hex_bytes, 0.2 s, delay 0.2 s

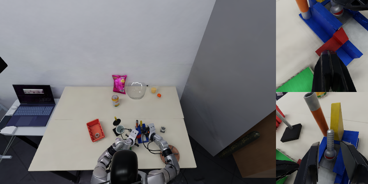R 56 1015 488, -64 37 68, 77 32 55, 31. L -3 1044 431, 37 71 60, 86 -2 -51, 0. Camera 1089, 1 76 65, 100 -2 0

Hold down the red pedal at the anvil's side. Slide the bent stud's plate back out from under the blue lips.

8078028538008008009C67CE7FE82C800800800FFF
